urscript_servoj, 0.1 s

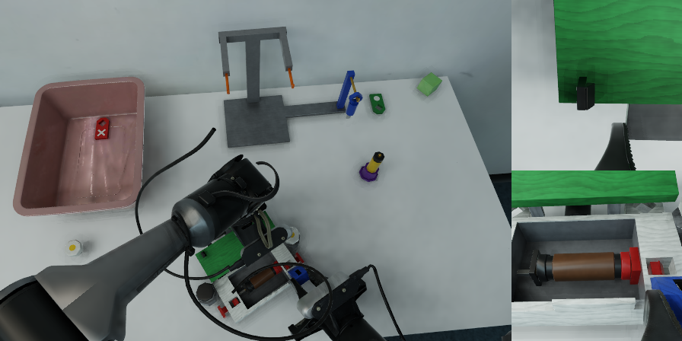R joints 74 104 -9 47 -58 1, 198 -98 43, 75 38 -54, 45 -89 0, 25. L joints -46 121 -91 15 61 99, 325 19 69, 21 10 -97, -44 90 0, 54. Camera 95 1 703, 45 -5 -89, -12 -99 0
servoj([1.2965, 1.8100, -0.1515, 0.8150, -1.0153, 0.0125]) # right
rq_move(191) # right
servoj([-0.8064, 2.1047, -1.5894, 0.2582, 1.0589, 1.7204]) # left
rq_move(118) # left

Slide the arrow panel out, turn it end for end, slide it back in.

servoj([1.2943, 1.7982, -0.1530, 0.8237, -0.9824, -0.0102]) # right
rq_move(255) # right
servoj([-0.8254, 2.1124, -1.5799, 0.2363, 1.0624, 1.7111]) # left
rq_move(126) # left
